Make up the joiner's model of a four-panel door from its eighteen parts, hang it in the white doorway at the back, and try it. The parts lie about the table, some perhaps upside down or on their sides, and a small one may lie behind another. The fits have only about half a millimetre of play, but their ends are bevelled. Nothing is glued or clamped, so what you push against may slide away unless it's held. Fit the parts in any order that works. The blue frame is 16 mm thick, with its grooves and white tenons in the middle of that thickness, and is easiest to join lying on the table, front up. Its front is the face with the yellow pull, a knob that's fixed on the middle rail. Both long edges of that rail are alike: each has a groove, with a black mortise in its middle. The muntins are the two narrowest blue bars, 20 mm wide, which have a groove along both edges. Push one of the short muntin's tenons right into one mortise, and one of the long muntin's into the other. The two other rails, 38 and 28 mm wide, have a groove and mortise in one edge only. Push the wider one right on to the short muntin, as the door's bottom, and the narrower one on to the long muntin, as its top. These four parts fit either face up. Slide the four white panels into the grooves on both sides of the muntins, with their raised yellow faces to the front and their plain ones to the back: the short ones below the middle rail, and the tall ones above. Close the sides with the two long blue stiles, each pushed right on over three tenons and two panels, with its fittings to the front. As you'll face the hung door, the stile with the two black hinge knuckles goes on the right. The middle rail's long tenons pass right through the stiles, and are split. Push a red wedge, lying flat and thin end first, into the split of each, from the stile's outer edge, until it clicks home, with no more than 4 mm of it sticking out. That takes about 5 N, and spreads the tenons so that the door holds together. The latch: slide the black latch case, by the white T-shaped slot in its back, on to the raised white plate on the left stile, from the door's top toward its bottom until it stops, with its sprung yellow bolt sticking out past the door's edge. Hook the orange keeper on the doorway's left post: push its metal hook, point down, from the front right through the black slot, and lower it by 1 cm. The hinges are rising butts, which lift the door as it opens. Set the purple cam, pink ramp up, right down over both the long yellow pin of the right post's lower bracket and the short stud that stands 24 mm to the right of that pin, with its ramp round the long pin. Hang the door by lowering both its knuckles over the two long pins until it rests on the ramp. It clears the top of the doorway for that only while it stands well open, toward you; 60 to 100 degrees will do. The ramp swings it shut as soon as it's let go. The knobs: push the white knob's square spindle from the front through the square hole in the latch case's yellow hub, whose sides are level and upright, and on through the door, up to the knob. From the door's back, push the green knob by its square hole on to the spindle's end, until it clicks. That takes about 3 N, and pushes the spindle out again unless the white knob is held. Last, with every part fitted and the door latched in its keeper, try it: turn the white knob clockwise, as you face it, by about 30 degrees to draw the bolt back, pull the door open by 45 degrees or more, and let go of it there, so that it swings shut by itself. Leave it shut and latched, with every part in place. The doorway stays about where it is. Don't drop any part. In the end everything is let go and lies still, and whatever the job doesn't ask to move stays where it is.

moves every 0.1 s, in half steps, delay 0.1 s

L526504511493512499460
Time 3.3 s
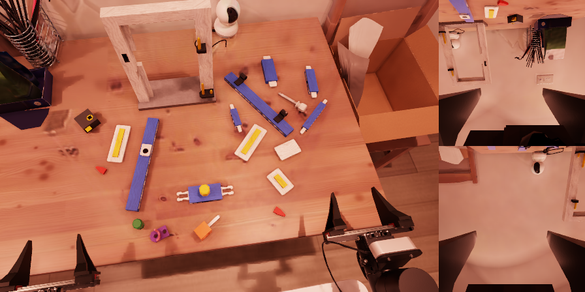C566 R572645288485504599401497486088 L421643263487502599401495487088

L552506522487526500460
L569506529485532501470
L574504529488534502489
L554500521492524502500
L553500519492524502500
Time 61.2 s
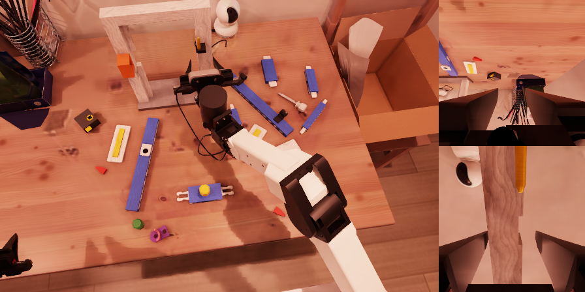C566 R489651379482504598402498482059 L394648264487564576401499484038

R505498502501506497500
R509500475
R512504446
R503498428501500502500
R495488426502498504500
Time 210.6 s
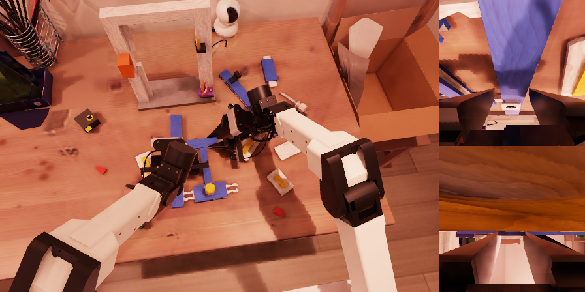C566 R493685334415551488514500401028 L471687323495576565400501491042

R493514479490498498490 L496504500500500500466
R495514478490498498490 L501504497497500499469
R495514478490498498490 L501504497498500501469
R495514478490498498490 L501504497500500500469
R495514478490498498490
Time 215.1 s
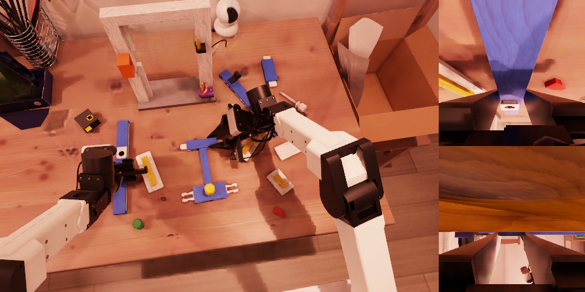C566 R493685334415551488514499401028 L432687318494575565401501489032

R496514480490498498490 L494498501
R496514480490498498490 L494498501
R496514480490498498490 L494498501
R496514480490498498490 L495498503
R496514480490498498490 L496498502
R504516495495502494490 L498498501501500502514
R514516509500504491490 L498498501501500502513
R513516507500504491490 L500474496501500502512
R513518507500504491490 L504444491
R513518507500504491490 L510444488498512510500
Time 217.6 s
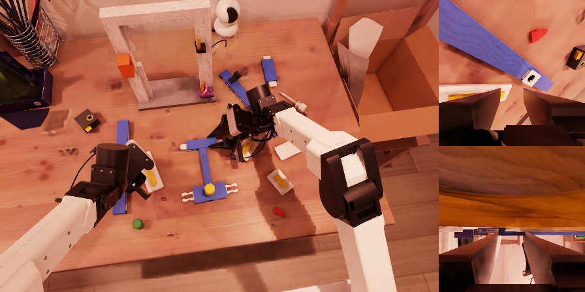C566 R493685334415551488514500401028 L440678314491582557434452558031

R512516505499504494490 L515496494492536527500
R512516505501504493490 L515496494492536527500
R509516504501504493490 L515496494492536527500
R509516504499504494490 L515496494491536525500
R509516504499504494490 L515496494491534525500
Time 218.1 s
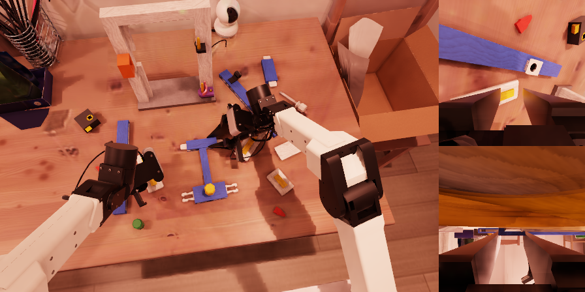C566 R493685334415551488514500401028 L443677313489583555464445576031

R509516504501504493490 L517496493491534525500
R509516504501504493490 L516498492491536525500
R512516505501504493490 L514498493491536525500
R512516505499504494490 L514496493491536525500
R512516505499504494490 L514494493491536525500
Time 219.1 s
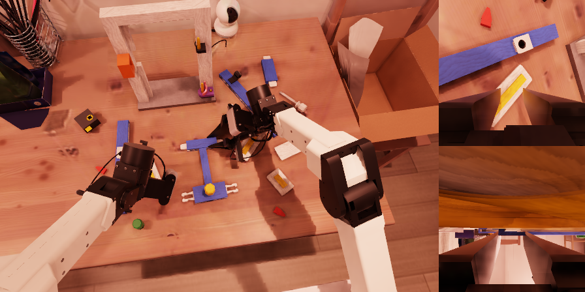C566 R493685334415551488514500401028 L448676311485585550531456585031

R509516504500504491490 L515498490488536524500
R511516503498504492490 L513496491490538523500
R512516505498504492490 L513496491490538523500
R512516505499504494490 L513494491488536524500
R511516503499504494490 L513494491488536524500
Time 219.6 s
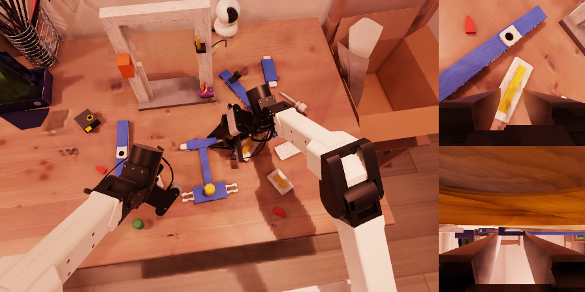C566 R493685334415552488514500401028 L451676309482586548560471574031

R509516504499502494490 L512498489488536524500
R508516503499502494490 L511500487488538524500
R508516503499502494490 L512500489488538524500
R509516504499504494490 L511500490488538524500
R511516503499504494490 L508506494490528519500
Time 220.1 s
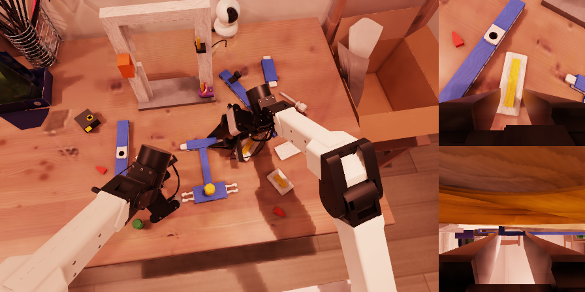C566 R493685334415552488514499401028 L454676308480586546583490555031

R509516504499504494490 L506512495493518513500
R508516503499504494490 L504516495494514510500
R509516504499504494490 L504514495495512507500
R511516503499504494490 L503508496497508504500
R511516503499504494490 L503502496
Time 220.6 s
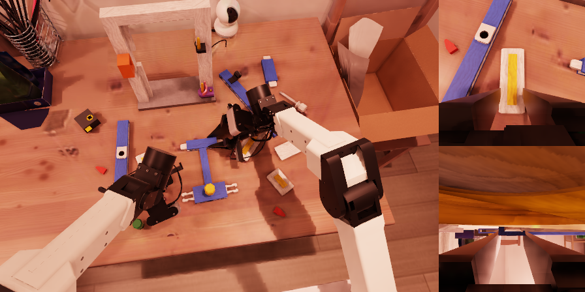C566 R493685334415552488514500401028 L455678308478587545590500544031

R509516504499504494490
R508516503499502494490 L503498496
R511516503499502494490 L503498496
R511516503501504493490 L501498497
R508516503499504494490
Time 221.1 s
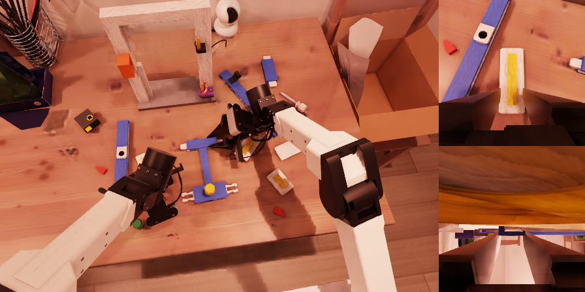C566 R493685334415552488514500401028 L455679308479586545590500543031

R508516503499504494490
R511516503499504494490
R511516503499504494490
R511516503499502494490 L498510501
R509516504499502494490 L497520504498498501500
R508516503499502494490 L497518506
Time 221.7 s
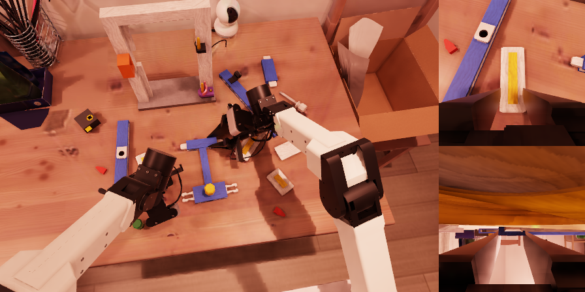C566 R493685334415552488514500401028 L454680307478587545590501543031

R508516503499504494490 L497516506
R510516502499504494490 L497512508
R511516503499504494490 L498512505
R511516503499504494490 L497514504
R511516503499502494490 L498516505
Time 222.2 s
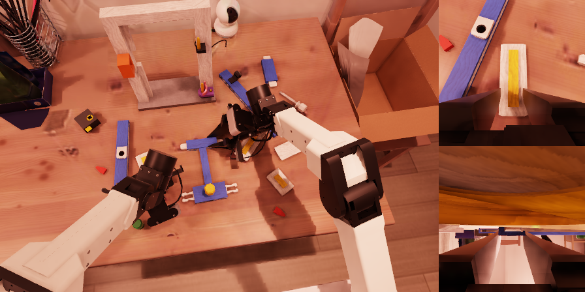C566 R493685334415552488514500401028 L454683308478587544590501543031

R508516503499502494490 L498516505
R508516503499502494490 L498512505
R510516502499504494490 L499508503
R510516502499504494490 L498508501
R510516502499504494490 L498508501500500500470
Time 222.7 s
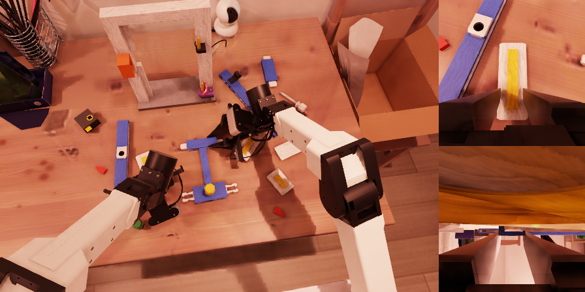C566 R493685334415552488514500401028 L454685308478587545590501544031

R511516503499504494490 L497506499500500500470
R511516503499502494490 L496506497498500501484
R510516502499502494490 L496508497498500501486
R510516502499502494490 L496508497498500501486
R508516503499502494490 L496506497498498501486
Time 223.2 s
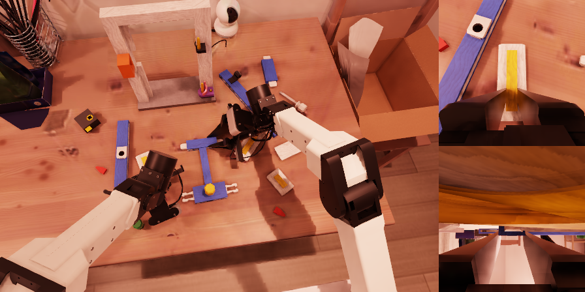C566 R493685334415552488514500401028 L454685309478586546590500543015

R508516503499502494490 L496506497
R510516502499504494490 L496506497
R510516502499504494490 L498506496
R510516502499504494490 L498506496
R510516502499504494490 L498506496
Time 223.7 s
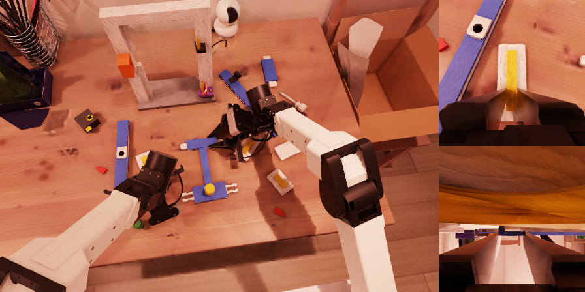C566 R493685334415552488514500401028 L454685309478586546590500543015

R510516502499502494490 L498506496
R511516503499502494490 L498506496
R510516502499502494490 L498506496
R510516502499502494490 L498506496
R510516502499502494490 L498506496
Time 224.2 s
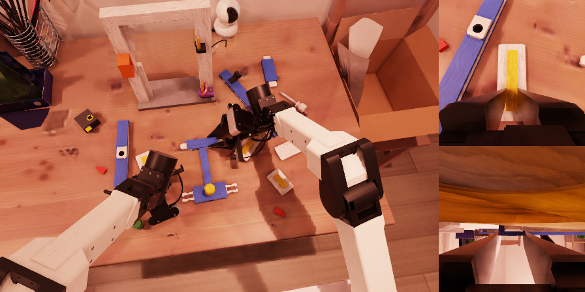C566 R493685334415552488514500401028 L454685309478586546590500543015

R510516502499502494490 L498482496
R510516502499502494490 L498458496
R510516502499502494490 L515436494499506498490
R510516502499502494490 L535424497502512499490
R510516502499504494490 L560456498502524499490
R510516502499504494490 L574490499502532499490
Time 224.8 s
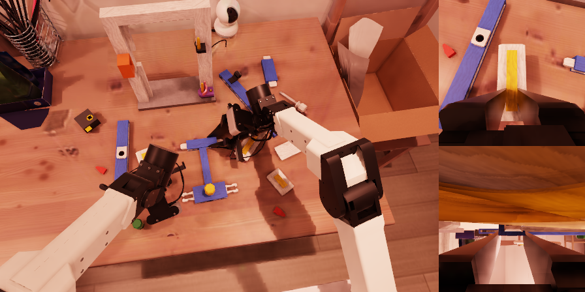C566 R493685334415552488514500401028 L458675308480587546592501539015

R510516502499502494490 L557502501502526499490
R510516502499502494490 L548510506504522500490
R510516502499502494490 L539516506504518500490
R510516502499504494490 L539520505504516500490
R510516502499502494490 L524518508504510498490
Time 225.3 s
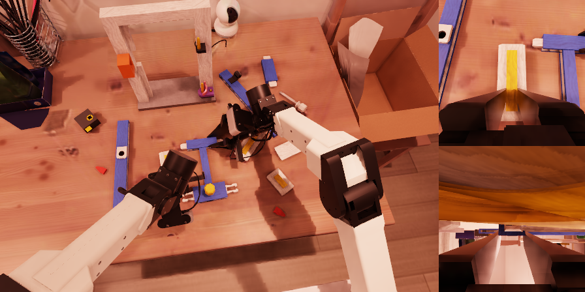C566 R493685334415552488514500401028 L469679307488587547598502521015

R508516503499502494490 L513516507504504498490
R510516502499502494490 L505516506
R510516502499504494490 L504510507
R510516502499504494490 L505506509
R510516502499502494490 L509498509
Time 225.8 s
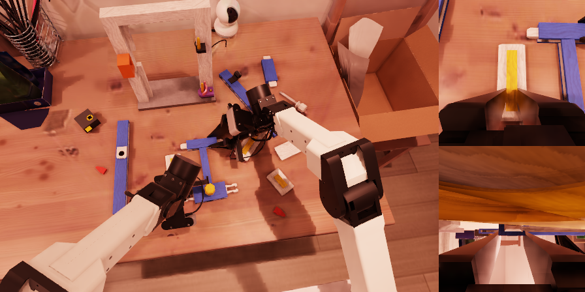C566 R493685334415552488514500401028 L471684307490587548598501518015

R510516502499502494490 L515496508
R510516502499502494490 L517494507
R510516502499502494490 L519494506
R510516502499502494490 L514494504
R510516502499502494490 L508494503
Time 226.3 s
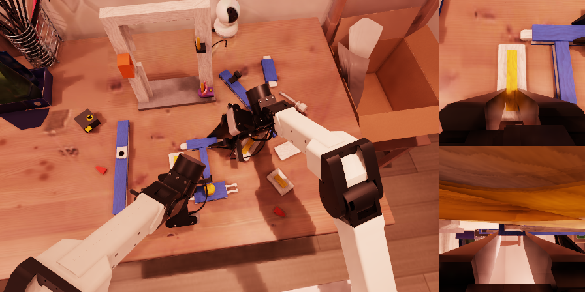C566 R493685334416552488514500401028 L474685308491587548598501518015

R510516502499502494490 L504494503
R510516502499502494490 L504494503
R509516500499502494490 L504494503
R507516501499502494490 L504494503
R510516502499504494490 L504494503
R510516502499504494490 L502496504
R510516502499502494490 L501496502
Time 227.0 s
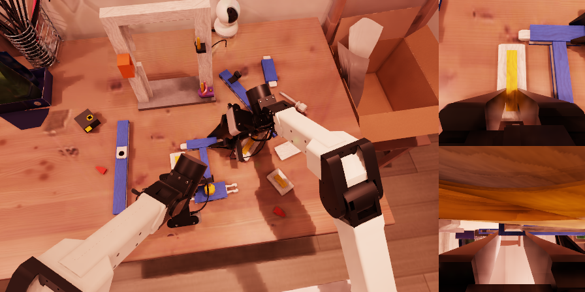C566 R493685334415552488514500401028 L474684308491587549598500518015

R510516502499502494490
R510516502499502494490
R510516502499504494490
R510516502499504494490
R510516502499502494490
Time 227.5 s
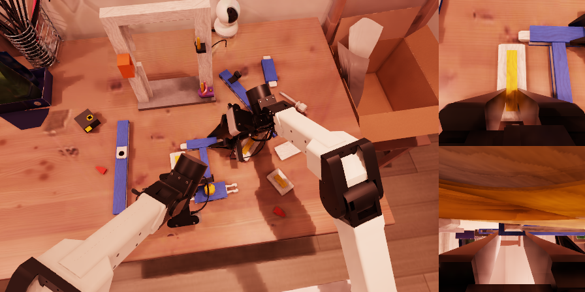C566 R493685334415552488514500401028 L474684308491587549598500518015

R511516503499502494490
R510516502499502494490
R510516502499502494490
R510516502499502494490
R504512500499502494490
R499510498502502495490
R500506500500500496490
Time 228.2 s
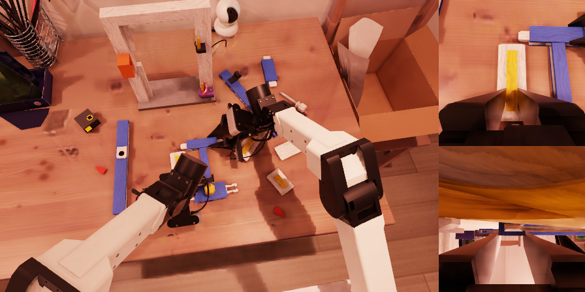C566 R493685334416552488514500401028 L474684308491587549598500518015

R499504498501498497490 L499500498
R497504495499496498490 L500500496
R496502493500494500490 L500502496
R497502490500494500490 L503502496
R496502488498492501490 L501500497
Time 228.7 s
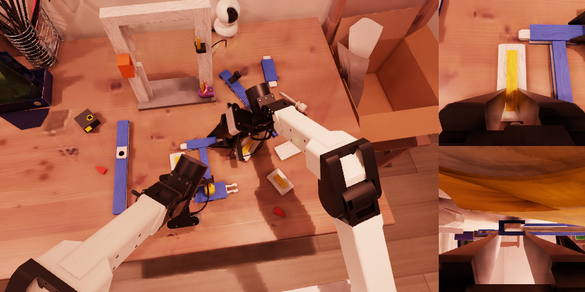C566 R493685334416553487515500401028 L474684308491587549598501518015

R495502487497492499490
R494502485496492500490
R497504486496494500490
R498506488
R498506488
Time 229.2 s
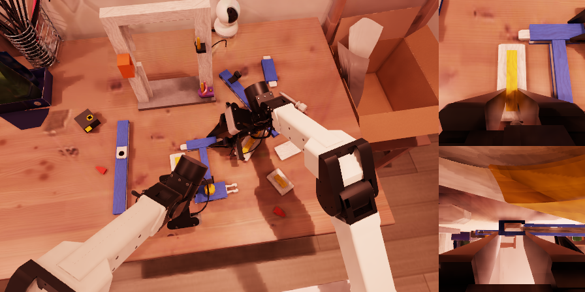C566 R493685334417554485518501402028 L474684307491587549598501518015

R498504488
R498506488
R498506488
R498506488
R498504488
R496504488
R498506488
R498506488 L502500504
R496504488 L504500507500498500490
R496504488 L505500509
R498506488 L504502507500496500490
